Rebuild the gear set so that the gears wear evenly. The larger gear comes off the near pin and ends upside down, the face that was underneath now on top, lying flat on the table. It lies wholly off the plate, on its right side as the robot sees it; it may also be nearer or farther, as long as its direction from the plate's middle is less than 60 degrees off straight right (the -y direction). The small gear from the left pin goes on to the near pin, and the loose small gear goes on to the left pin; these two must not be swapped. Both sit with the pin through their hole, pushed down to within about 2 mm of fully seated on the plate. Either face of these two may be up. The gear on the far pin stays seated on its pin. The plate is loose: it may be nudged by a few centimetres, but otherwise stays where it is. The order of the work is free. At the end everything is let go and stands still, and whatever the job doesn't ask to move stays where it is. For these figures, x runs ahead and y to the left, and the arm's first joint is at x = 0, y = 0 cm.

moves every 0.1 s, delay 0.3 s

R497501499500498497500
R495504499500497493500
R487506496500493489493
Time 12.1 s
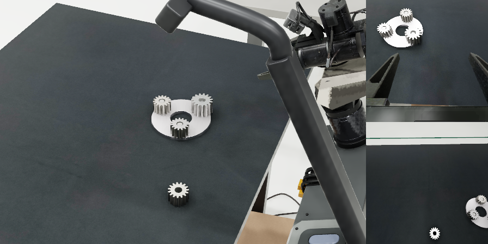C540 R542677501417545534536496593095

R482508494501489485493
R477512492500484483492
R472515489497479483495
R471520495496481484494
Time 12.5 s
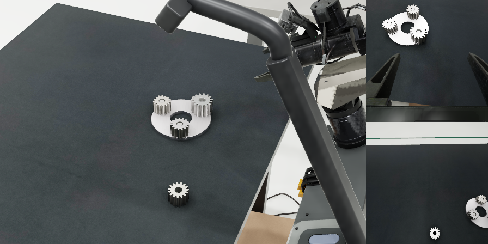C540 R537677498419553525523490597089

R471523503497484484500
R472528508495483486495
R469530500490477490500
R473536508488480493494
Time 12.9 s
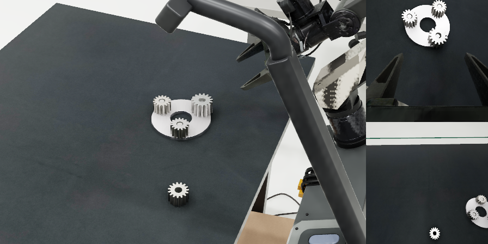C540 R525681496425566503493487599082

R474539510486480497495
R481538516487485501500
R485534515487486505500
R491523511490488508500
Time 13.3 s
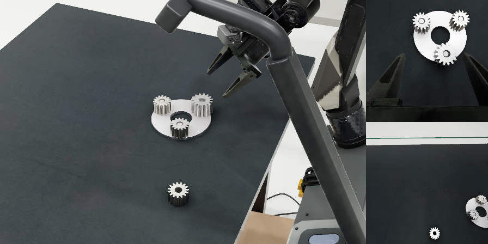C540 R513689496431566470457496590076

R493514508493490510500
R497507504496495506500
R500506504
R502503502
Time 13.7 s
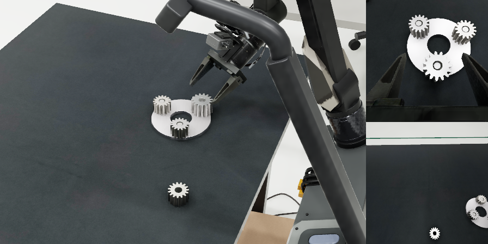C540 R507696499431551448439498579075

R501501501
R501501501
R501501500
R501501500
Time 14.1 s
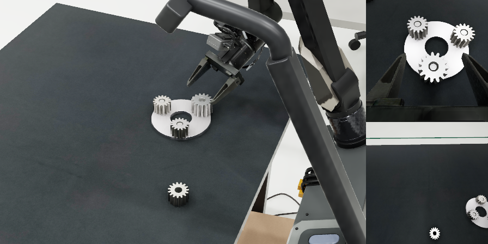C540 R507697500431549447438498578075

R502501500
hold
hold
hold
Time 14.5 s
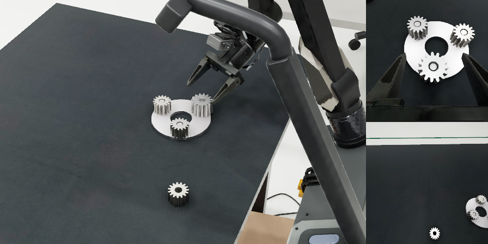C540 R507697500431550447438498579075

hold
R502504498499501499500
R504507496498501498500
R506513494497502497500
R506517493496503496500
R504522496498503497500
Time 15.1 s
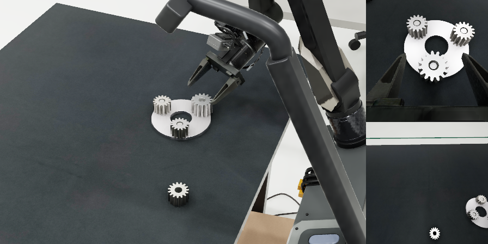C540 R507698500431550447439499579075

R500523499
R497518502501500501500
R495512504503500503500
R497507503
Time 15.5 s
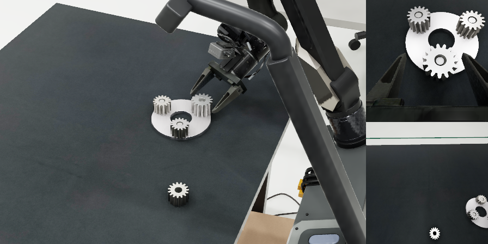C540 R508704499430550449442502581075

R500505500
R500502500500500499460
R500501500500500499460
R500500500500500500460
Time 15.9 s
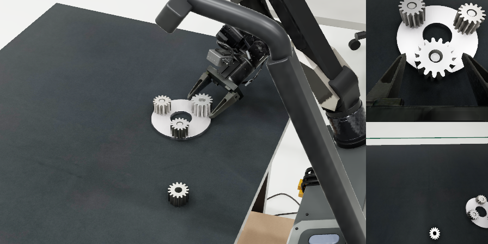C540 R507707500429549450442498581075

R500500499500500500460
R499500500501500500460
R499499499500499501460
hold
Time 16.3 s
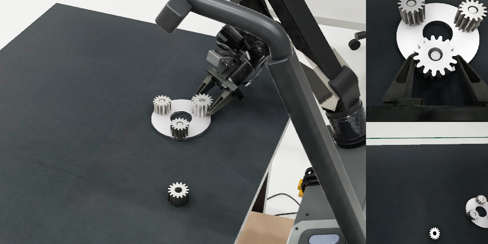C540 R507708500429549450442499582050

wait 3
R499499500
R498498500
R497493501501500501490
R496489503502500502490
R496483504503500503490
R495478505503500504490
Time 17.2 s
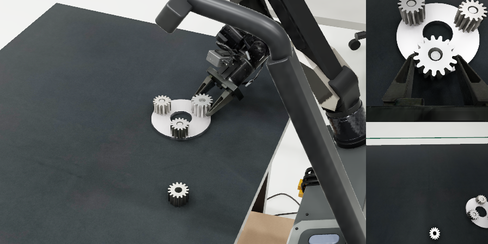C540 R507708500429550450442500582050

R496477504502500503490
R498479503502499503490
R500484501500500502490
R502489499498501500490
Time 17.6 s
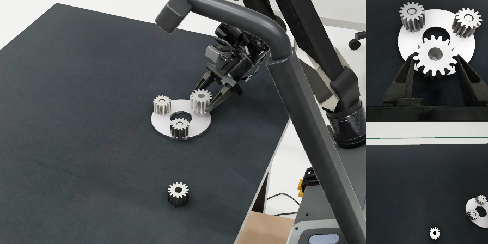C540 R506703500429550450442499582050

R501493499
R499494501
R498495503
R498496503
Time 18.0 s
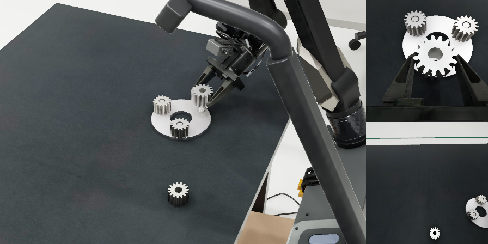C540 R507700499430550450442501582050

R499496502
R499496502
R499496502
R499497501
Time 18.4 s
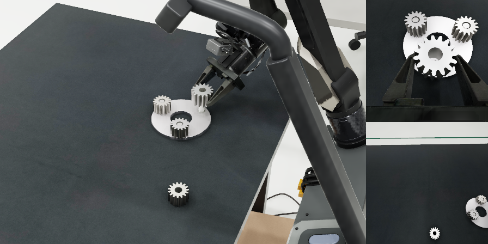C540 R507700499430550450442501582050

hold
hold
hold
R498497503502499500490
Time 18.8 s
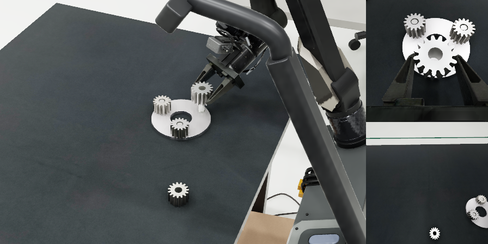C540 R507699500429550450442500582050

R496495506504499500490
R493491511507500499490
R493490514509500497490
R494490516510500493490
R496492517511500490490
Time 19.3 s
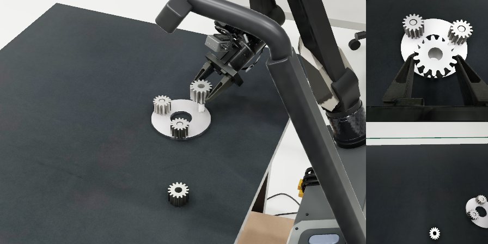C540 R505697502431554452442497581050

R497493518513500487490
R497494520514500484490
R500497520514500481490
R503502518514500478490
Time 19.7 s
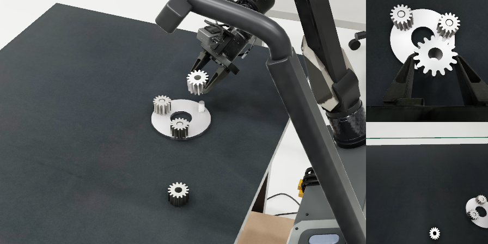C540 R505696508439569461441494581050

R505506519514500477490
R505508520514500476490
R505510522514500475490
R505512521514500475490
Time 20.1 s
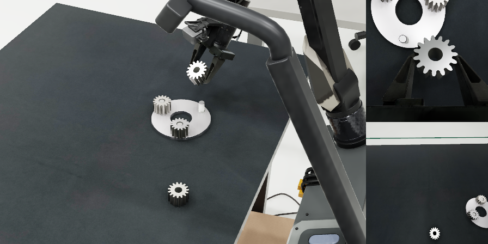C540 R507696516463590478440495580050

R507515522515500475490
R508517521515500474490
R509519519514500474490
R510521517513499474490
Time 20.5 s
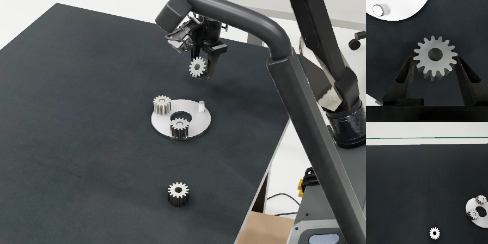C540 R509699526495600500441497580050

R512520513512499476490
R511518509511499478490
R511513506509500485490
R511509505506501490490
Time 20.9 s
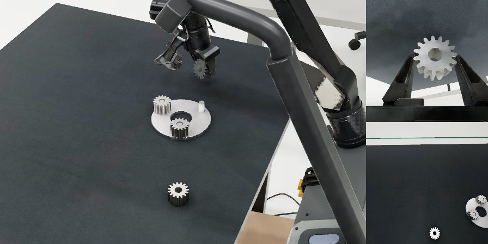C540 R512705533527594520441499581050

R509503503504500494490
R507502503502499495490
R506502502501499496490
R506502502501499496490
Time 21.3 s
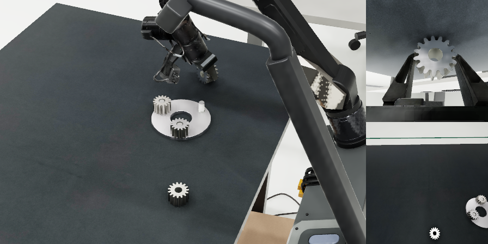C540 R514707535537589527442499582050

R506501502501500496490
R506501502501500497490
R506502501501500497490
R504501501
R504501500
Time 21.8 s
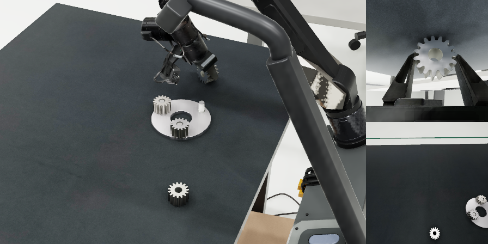C540 R514708535538588528442499581050

R502501500
R502501500
R502501500
R502501500
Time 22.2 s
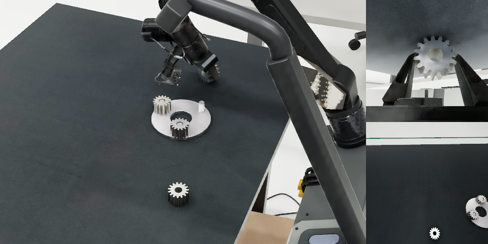C540 R515708535539588529442499581050

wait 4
R501501500499500499530
R501501500499500499530
R499501499499500500524
R493499499500499503506
R494498499500499503500
R495498499
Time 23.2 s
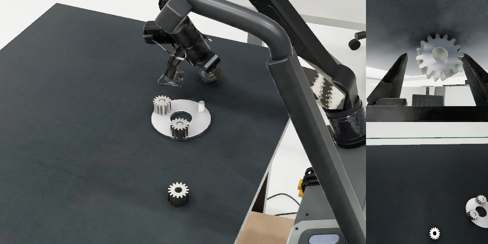C540 R517708535543586528443502582077

R496498500
R501496501499501504500
R507496501497502506500
R512495502493503511500
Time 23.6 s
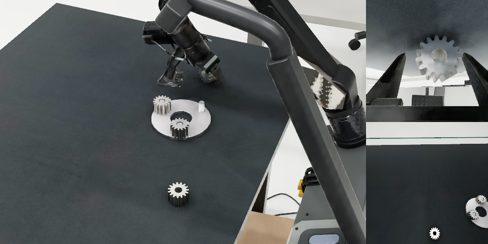C540 R517708535542586528442501582077

R514496503490504515500
R510497504488505520500
R504500503486504523500
R501502503486503525500
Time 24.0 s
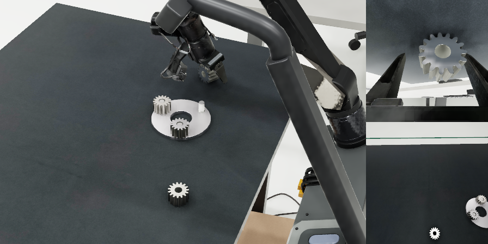C540 R519708535529594517444502583077

R501503503485503525500
R501504502484503524500
R500505502483502524500
R499507501482502524500
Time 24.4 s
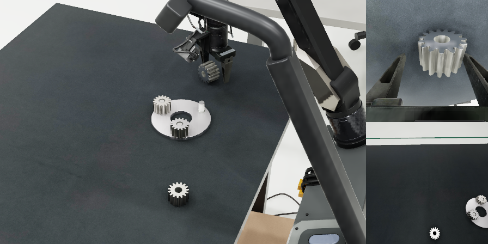C540 R518709535493600494445501583077

R500509501481502524500
R500509501481501524500
R500510502480501523500
R499508500482501519500
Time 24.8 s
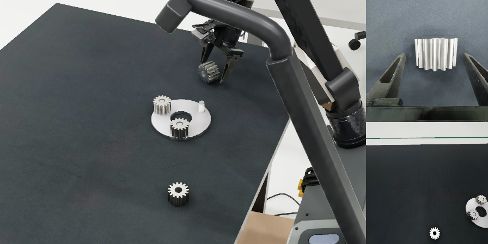C540 R514708535457585470443499582077

R498505501486501516500
R498499497490501513500
R500496495491502509500
R501498497494501504500
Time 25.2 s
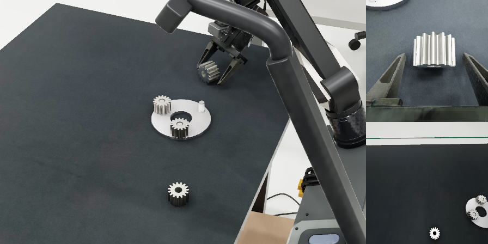C540 R513709534434559453440498580077

R501502501497502500500
R501502502
hold
hold
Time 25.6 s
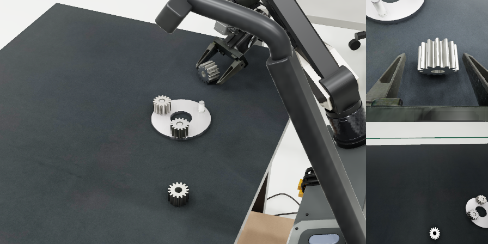C540 R512708533430550450441499581077

hold
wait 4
R498499500500500500488
R496498499500500500488
R496498499500500500460
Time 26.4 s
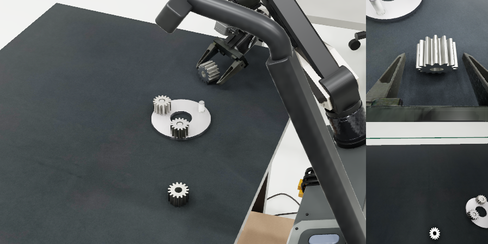C540 R513708533429550450442499581077

R497498499500500501460
R498499499500499501460
R499499499500499501460
R499499499500500500460
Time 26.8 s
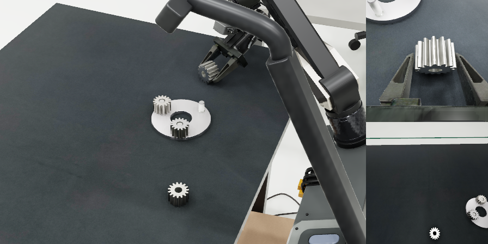C540 R512708533429550451443499582050

R499499500500500500460
R498498500
R498497501
R499491497503500498490
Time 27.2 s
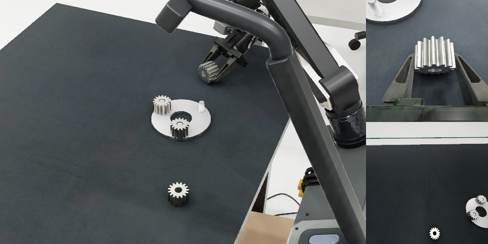C540 R512707533429550451443499582050

R499485494505499495490
R497483492510497491490
R495485493513497488490
R494489497518496486490
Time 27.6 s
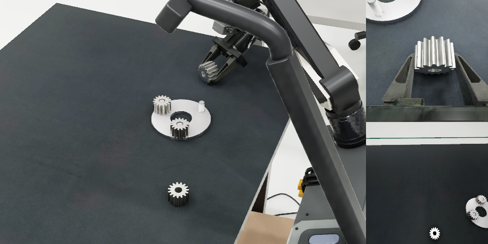C540 R512706532432554451442500581050

R493491501519497484490
R492493502519497482490
R492495501518497482490
R492497501518497482490
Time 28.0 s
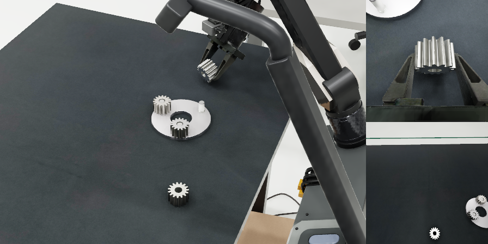C540 R512705531450578462441501580050

R493498502518498481490
R493500502517498481490
R494501501516498480490
R495503501516499480490
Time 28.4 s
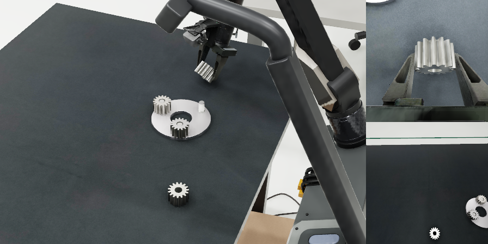C540 R511707532478596482440501580050

R497506502516499479490
R498508503516499478490
R498509503516500478490
R505508504514500480490
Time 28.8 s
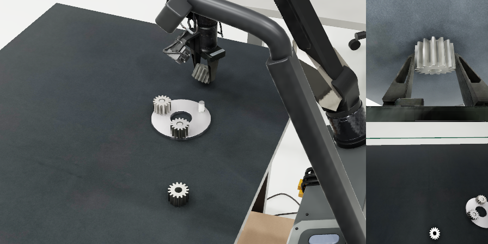C540 R511708532508599506440501580050

R512507505512501482490
R514506506508502487490
R512506505505502492490
R508504504503502495490
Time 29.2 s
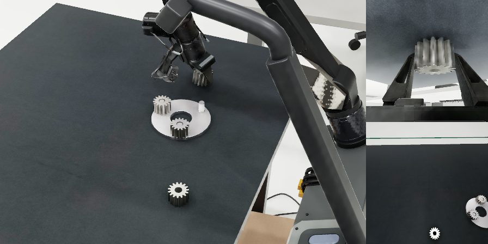C540 R512709534534590526441499581050

R508504504502501496490
R508504504501500496490
R508504504501500496490
R508504504501501496490
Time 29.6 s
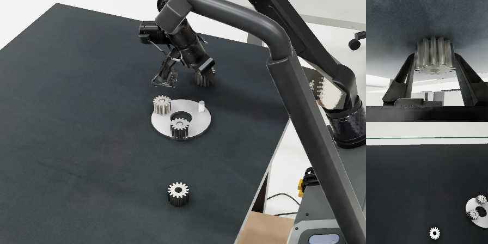C540 R512709534536589528442498581050

R508504504501501496490
R507504503501501497490
R507504503501501497490
R507504503501501497490
R507504504501501497490
R507504504501501496490
R507504503501501497490
R507504503501501497490
R503502502500500498490
R500500500500500500490
R500501500500500500523
R500501500500500500523
R500501500500500500518
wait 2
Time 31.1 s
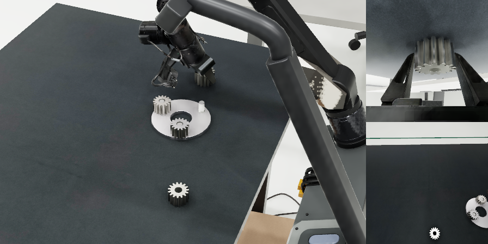C540 R513710534537589528442499581068

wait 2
R497491502501500502500
R494481503502500503500
R496465498500503509500
R499452493498505515500
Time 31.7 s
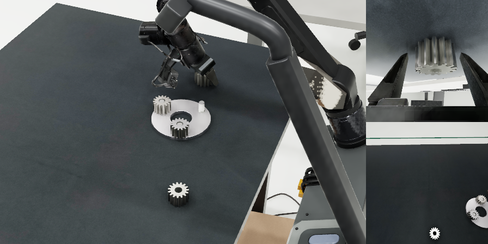C540 R513710534537589528442499581070

R499459473493506520500
R498473455489506522500
R495490445487506524500
R494499445488508525500
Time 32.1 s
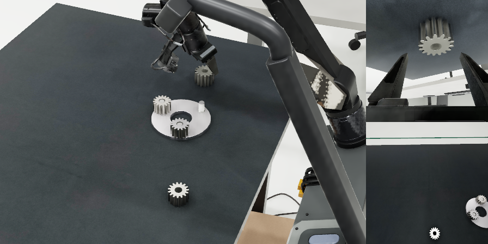C540 R513697530525594521448495585070

R492503447489508525500
R490504448489507525500
R487504453490507524500
R486504457490507523500
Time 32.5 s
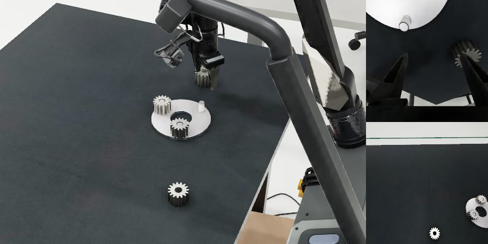C540 R509698508495600502461496592070

R486504461491506522500
R489505463492505519500
R488502471494505517495
R486499477495506516495
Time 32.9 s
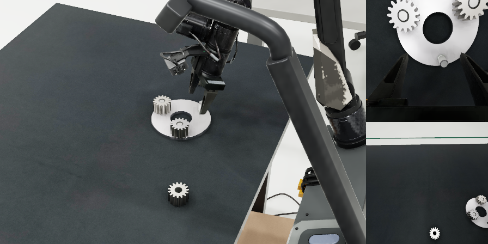C540 R503700491463593492473498596070

R482493487496507515500
R480491492497506514500
R487493497499504509500
R497499497
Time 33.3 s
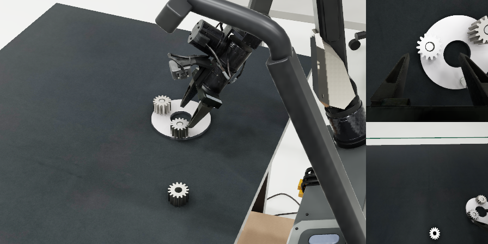C540 R497699483442581490483500599066

hold
hold
hold
hold
